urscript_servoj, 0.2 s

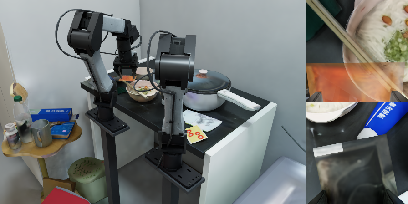R joints 39 73 37 -13 -17 -22, 223 56 104, 29 62 -73, 92 -39 4, 46. L joints 26 67 51 -63 -1 -14, 190 286 119, 15 9 -98, 64 -77 2, 56. Camera -496 -650 628, 58 65 -49, 74 -67 0
servoj([0.6841, 1.2764, 0.6426, -0.2335, -0.2988, -0.3913]) # right
rq_move(136) # right
servoj([0.4494, 1.1765, 0.8846, -1.1035, -0.0192, -0.2455]) # left
rq_move(110) # left

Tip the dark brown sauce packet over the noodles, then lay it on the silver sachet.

servoj([0.5960, 1.1925, 0.6244, -0.3665, -0.3448, -0.5300]) # right
rq_move(150) # right
servoj([0.2560, 1.1535, 0.8583, -1.1350, -0.0868, -0.5711]) # left
rq_move(125) # left
